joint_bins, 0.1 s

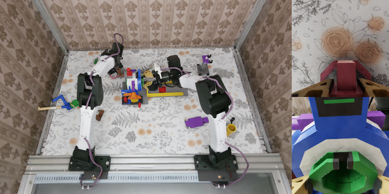R joints 23 125 80 12 -66 -29, 407 30 120, -4 97 -23, 100 3 -3, 62. L joints -12 141 120 -48 -23 -45, 557 240 31, 40 29 -87, 58 -81 0, 25. Camera -158 1 948, 49 3 -87, 0 -100 -3

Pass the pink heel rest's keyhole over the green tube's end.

128 128 128 128 128 128 59 128 128 128 128 128 128 0
